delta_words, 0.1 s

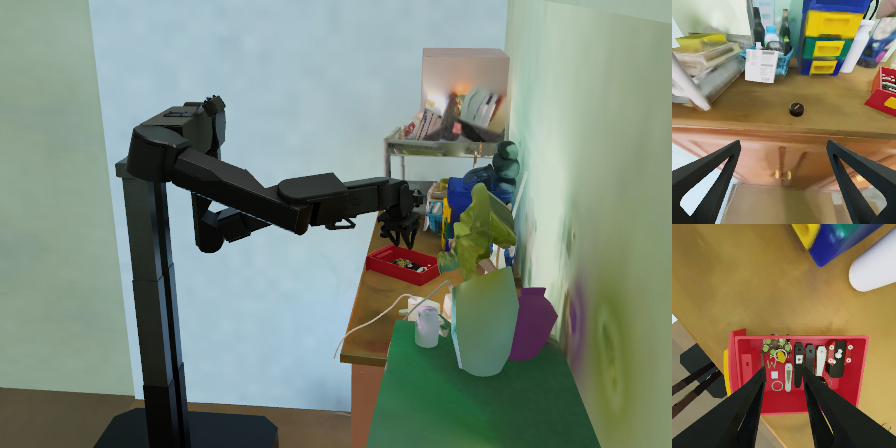R 184 690 1733, 20 96 18, 76 -4 -65, 41. L 51 720 2008, 93 35 -8, -8 -2 -100, 99. Camera 761, 0 34 94, 100 0 0

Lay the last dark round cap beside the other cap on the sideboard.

R right 10 up 7 near 38 tipnear 2 cw 2 tipleft 1 open 1 L right 0
